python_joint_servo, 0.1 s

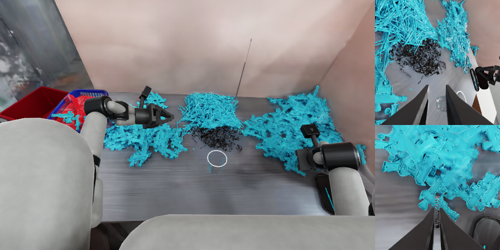R joints 24 22 18 -140 -14 80 -33, 434 -343 82, 52 -8 -85, 1 -100 10, 6. L joints -7 21 6 -99 37 71 -47, 562 126 164, 34 -86 -39, -38 -50 78, 18. Torso joints 599. Base. Camera 64 59 642, 69 0 -72, 1 -100 0
right.servo_j([0.427, 0.379, 0.320, -2.440, -0.240, 1.388, -0.581])
right.gripper.move(0.006)
left.servo_j([-0.131, 0.370, 0.110, -1.728, 0.646, 1.245, -0.826])
left.gripper.move(0.018)
torso.move(0.599)
base.move(0.000, 0.000, 0.000)

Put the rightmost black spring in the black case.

right.servo_j([0.469, 0.405, 0.393, -2.448, -0.250, 1.427, -0.586])
right.gripper.move(0.001)
left.gripper.move(0.020)
